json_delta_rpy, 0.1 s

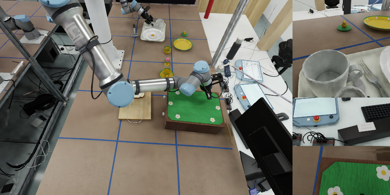R 806 -516 172, 47 2 -88, 1 -100 -2, 39. L 407 602 42, 76 -31 -57, -37 -93 0, 53. Camera 400 -1124 1003, -2 57 -82, 100 5 0

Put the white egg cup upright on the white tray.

{"right": {"position": {"x": 6.1, "y": -8.8, "z": 0.3}, "rotation": {"roll": -0.1, "pitch": 0.5, "yaw": -0.4}, "grip": 0.46}, "left": {"position": {"x": -0.3, "y": 1.2, "z": -0.2}, "grip": 0.15}}
